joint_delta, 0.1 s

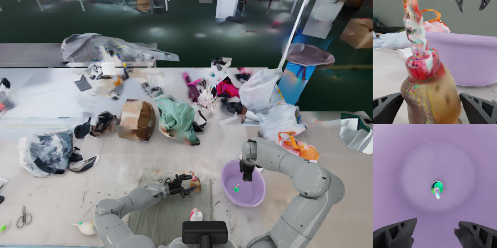R joints -132 58 107 -97 -121 -16 -53, 427 -255 198, 0 0 -100, -100 -2 0, 44. L joints 34 -47 15 -73 -69 -37 -29, 442 4 78, 30 -95 -9, -95 -31 2, 56. Camera -76 46 1174, 67 1 -74, 0 -100 0

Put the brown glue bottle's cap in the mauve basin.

R500500500500500500500501 L493494510505515498495459
